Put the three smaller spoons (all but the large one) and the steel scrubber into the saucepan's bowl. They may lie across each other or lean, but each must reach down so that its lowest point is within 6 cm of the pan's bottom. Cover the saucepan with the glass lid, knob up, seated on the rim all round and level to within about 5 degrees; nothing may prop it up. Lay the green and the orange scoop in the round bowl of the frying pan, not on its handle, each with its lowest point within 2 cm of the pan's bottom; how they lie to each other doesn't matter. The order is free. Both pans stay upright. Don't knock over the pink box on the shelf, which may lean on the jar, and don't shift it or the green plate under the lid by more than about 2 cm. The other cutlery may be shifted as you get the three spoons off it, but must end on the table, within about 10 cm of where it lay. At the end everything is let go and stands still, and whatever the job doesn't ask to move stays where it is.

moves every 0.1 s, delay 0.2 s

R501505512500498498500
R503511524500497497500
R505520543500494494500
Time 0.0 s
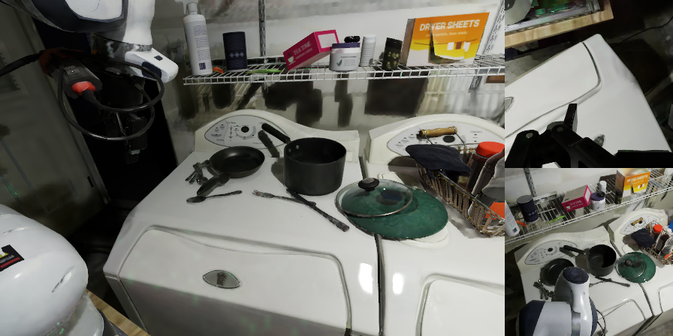C530 R428553364465594504433473569085e397488256

R506527558500491493500
R506531569500489492500
R507532576499488492500
R508532579499488492500
R510532580499488491500
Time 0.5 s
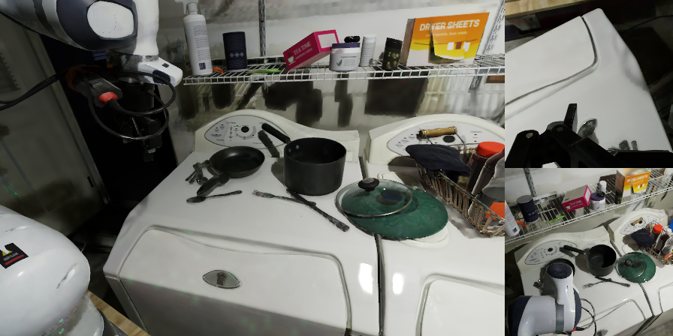C530 R430561379474596504427477565085e402482266

R510532580499487491500
R510532581499487491500
R509532582499487491500
R509532583499488491500
R508532582499490491500
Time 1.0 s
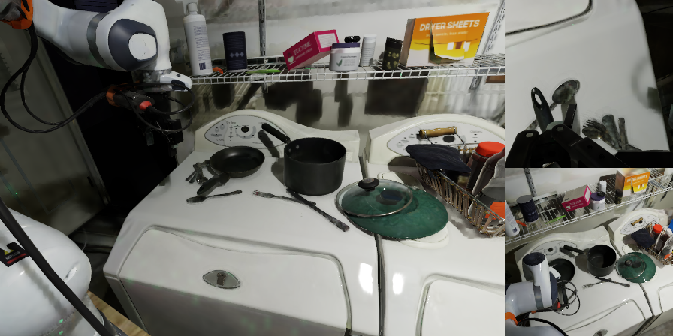C530 R433574405486599501417488554085e413473293

R508532581500491492500
R507527572500493493500
R506523563500494494500
R503513544500497496500
R501505529
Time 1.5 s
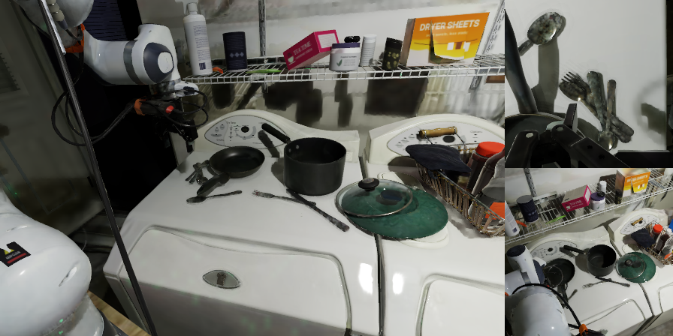C530 R436586430497600499409498541085e423475319

R500499517
R500495510
R500495506
R500495505
R500497503
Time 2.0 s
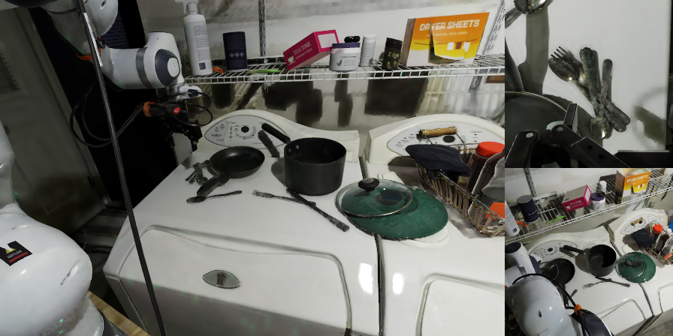C530 R436589438499600499408499538085e427478328

R500498502
hold
hold
hold
hold
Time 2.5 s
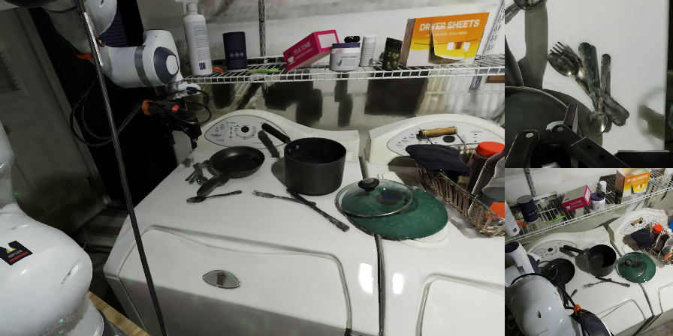C530 R436588439500600500408500539085e427478328

hold
hold
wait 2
R498509494500501500460
R496517488500502500460
R493529480501503500460
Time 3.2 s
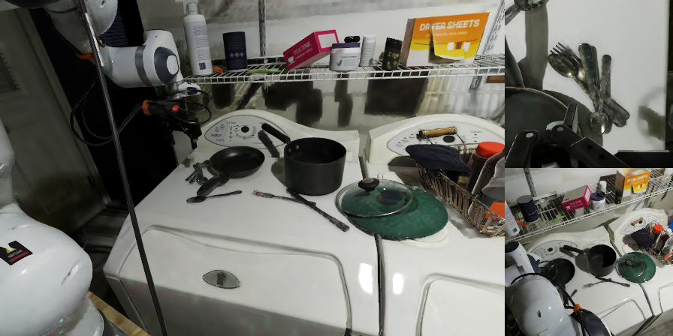C530 R436588439500600499408500539082e427478329

R490537475502504500460
R491533478502503500463
R492532480502503500472
R494530483503503500481
R496531488503502499491
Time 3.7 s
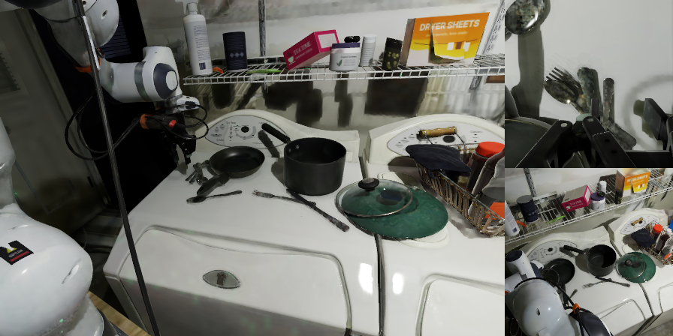C530 R434598433500600497409501542039e427478329

R497533492503502499500
R500529497503501499500
R501526501
R505518507
R508512511
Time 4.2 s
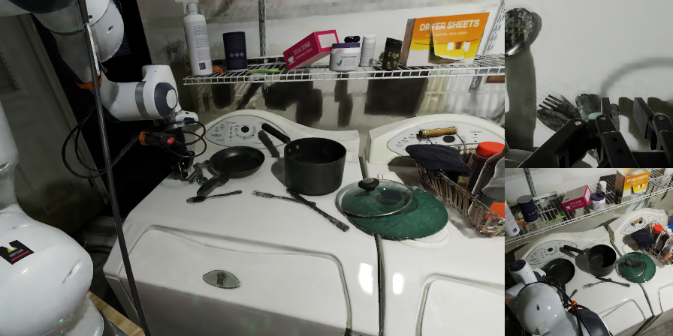C530 R432609430500600498410501544025e428479331

R508507511
R509504512
R508504512
R507503510
R506504507
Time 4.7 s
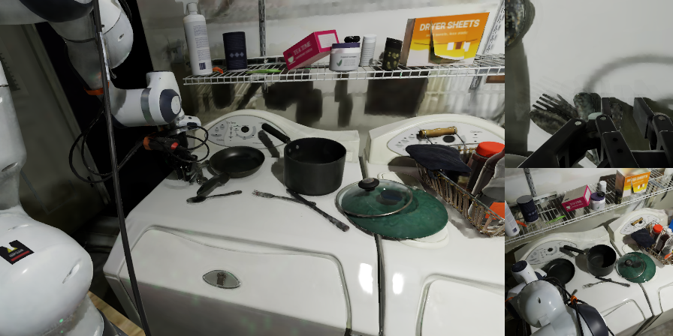C530 R434612432500600498410501544025e429481335

R505505505
R504506504
R504507503
R504508503
R504509503
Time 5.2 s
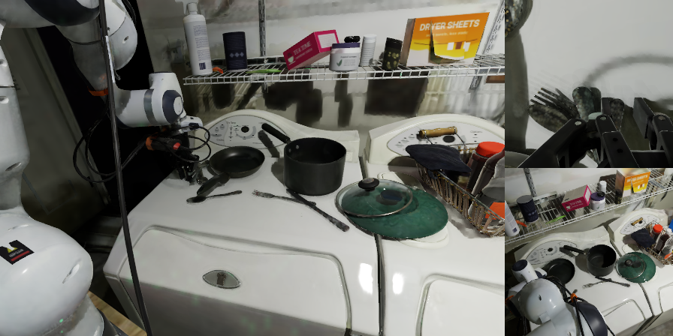C530 R434614433500600498410501544025e430482336

R504509503
R504509503
R503509502
R503509502
R503509502
R503509502
R503509501
R502509499
R501509498
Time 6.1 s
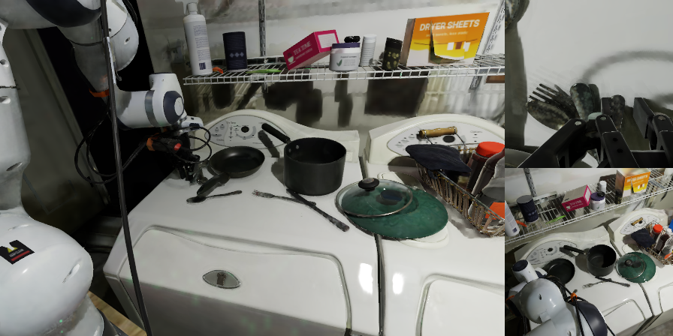C530 R435614434500600500410501544025e430482337

R501509498
R501509498
R501509498
R501509498
R501505499
R500502500
R500502500500500501475
R500502500500500501475
R500502499500500501478
R500502499500500501485
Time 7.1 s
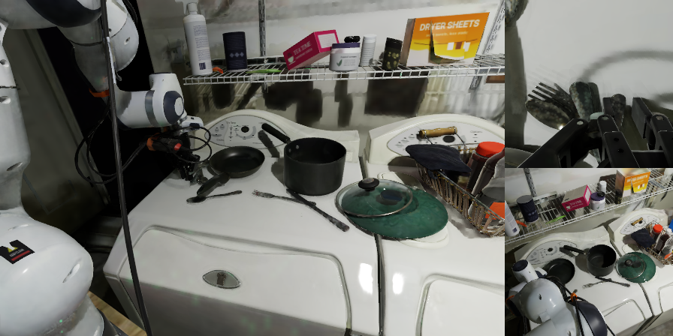C530 R435614435500600500410500544019e430482337

R500502498500500501486
R500502498500500501486
R500502498
R500502498
R500502498
R500502498
R500492498
R500481498
R504469497
R507457496
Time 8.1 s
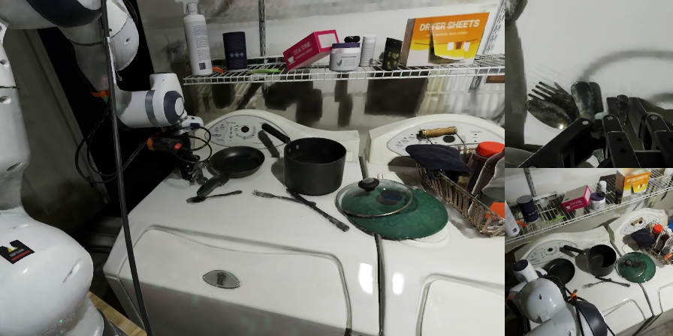C530 R435614435500600500411500545015e430482336

R515439493
R521426490
R528418487
R532415484
R541422481
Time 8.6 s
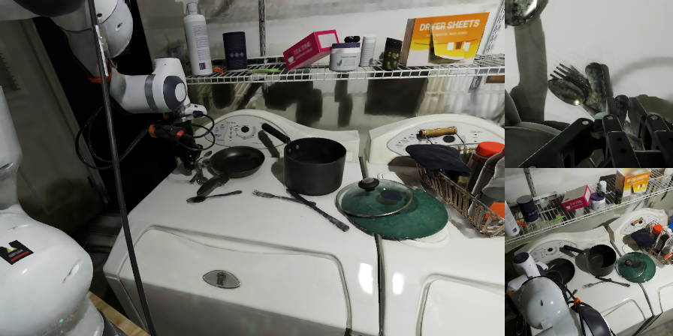C530 R441599435500600500411500546015e429479330

R547431479498498501490
R556448477497498502490
R561461477497498503490
R564475477496498503490
R566483478496499504490
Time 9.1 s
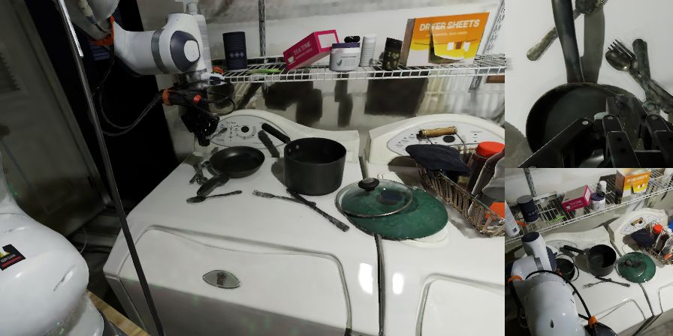C530 R459579430501600499412501547015e428476321

R566488480496499504490
R566490482496498504490
R567491484495498504490
R568490484495498504490
R569489485495498503490
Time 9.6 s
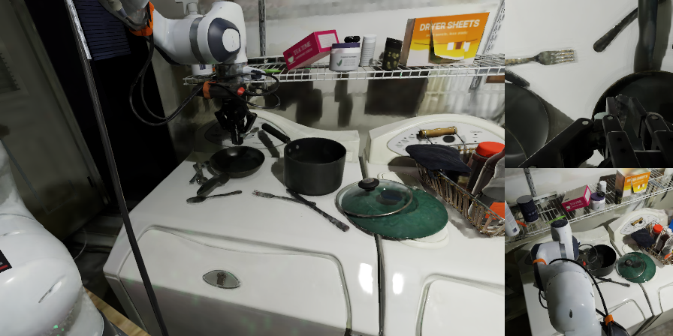C530 R486577421498600495412501548015e434477323

R570489485496498503490
R570488485495498503490
R570488485495497503490
R560488488496497502490
R552488492496497502490
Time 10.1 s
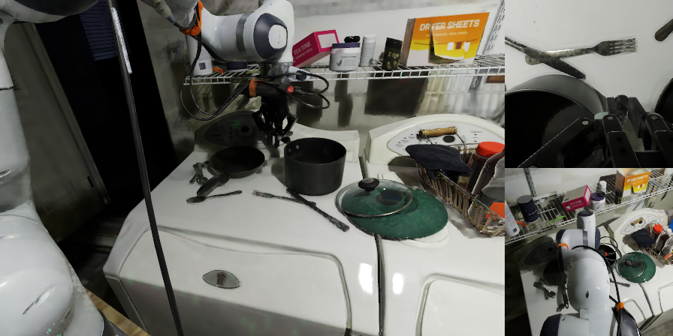C530 R515578413494599489413500550015e445482330

R532487496497497502490
R516486500498497501490
R505485501499497501490
R500484500
R499484499
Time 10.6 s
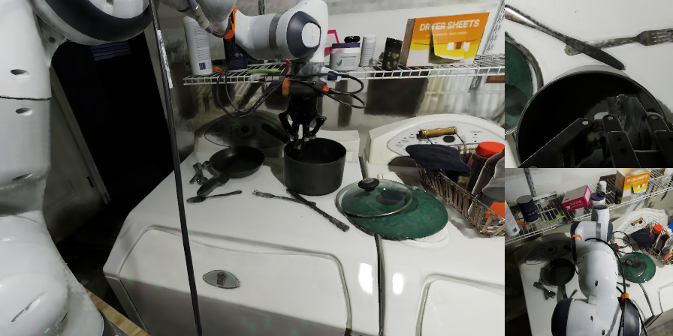C530 R529579411493599487413500550015e453488334

R498484499
R498487499
R498491499
R498495498
R498498498
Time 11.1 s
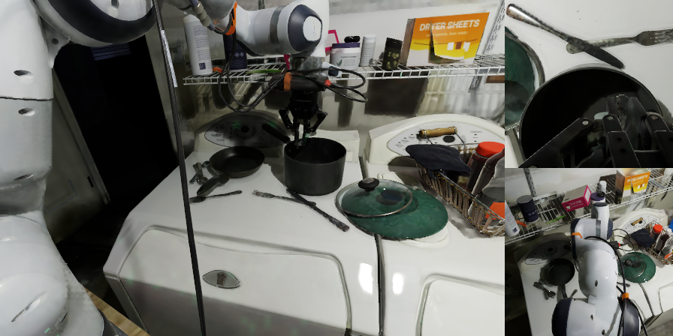C530 R529575412492599486412500548015e453488335

R499499497
R499500498
R499500498
R498500498
R498500499
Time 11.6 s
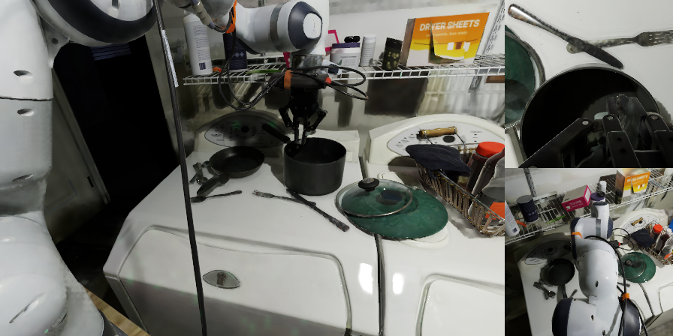C530 R529574412492599486412500547015e453488334

R498501499
R498501499
hold
hold
hold
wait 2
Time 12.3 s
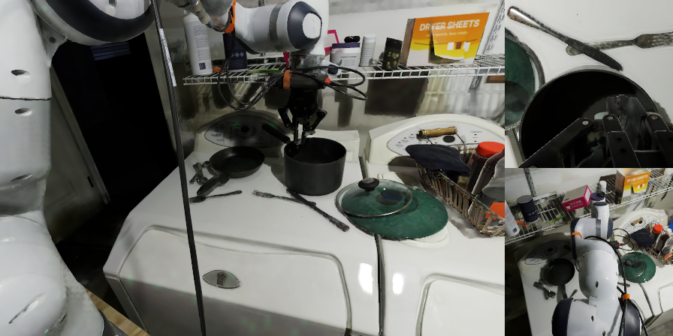C530 R528574411492599486412500547015e453488334

hold
R512505500
R524509498
R526529498
R527549501
R520565504
R513574505
R509569505
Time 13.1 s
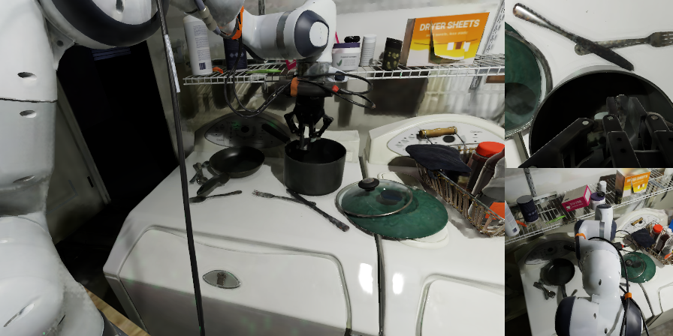C530 R533581409492599486412499548015e456489335

R507560504
R507547503
R507538503
R507524502
R507514502
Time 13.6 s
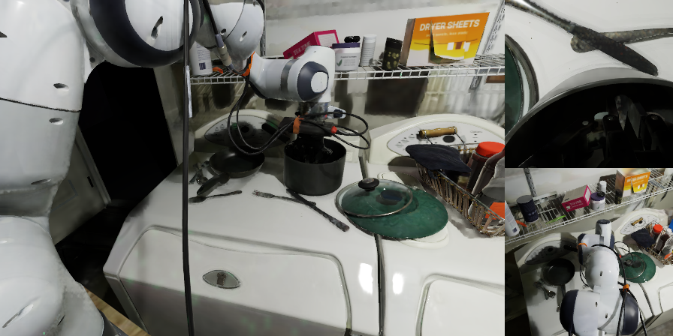C530 R534605410491599486412499547015e461495339

R507507502500500498518
R506505502500500498518
R506505501500500499518
R505505501500500499509
R504504501
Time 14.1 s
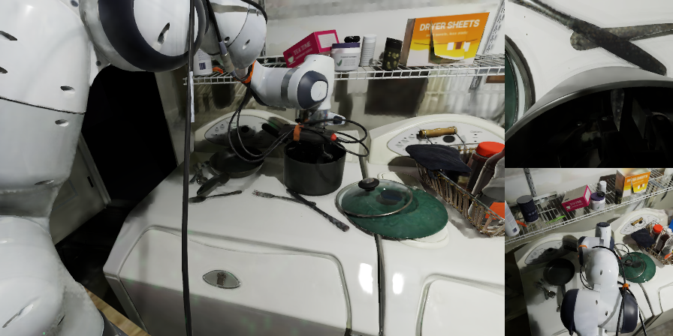C530 R534607410492599486412499547028e461496340

R502503502
R501501502
R501500502
R501499502
R501499501
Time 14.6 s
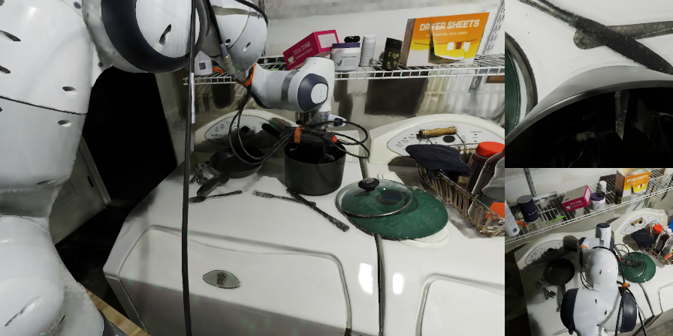C530 R535609410493599486412500547033e462497341

hold
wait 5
R499487500
R499475500
R499454499
R496437497
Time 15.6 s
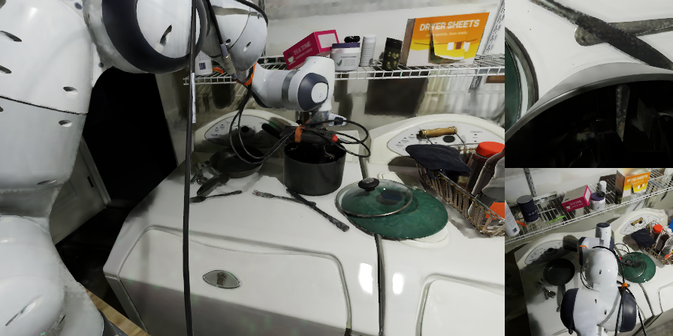C530 R536607411493599487412500547033e461496340

R494423496
R492417495
R474427500500498501518
R457441504501496501518
R437465509502494500515
